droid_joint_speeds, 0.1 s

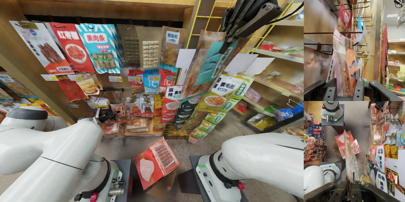R joints 4 -46 9 -110 17 67 -76, 214 -151 1162, -1 17 -99, 100 4 0, 4. L joints -106 -89 145 -92 -36 92 145, 486 348 561, 25 -91 33, -97 -22 10, 28. Camera -61 72 1217, 72 -6 -70, -5 -100 3

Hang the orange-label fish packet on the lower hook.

[0.00, 0.00, 0.00, 0.00, 0.00, 0.00, 0.00, 1.00, 0.00, 0.00, 0.00, 0.00, 0.00, 0.00, 0.00, 0.68]
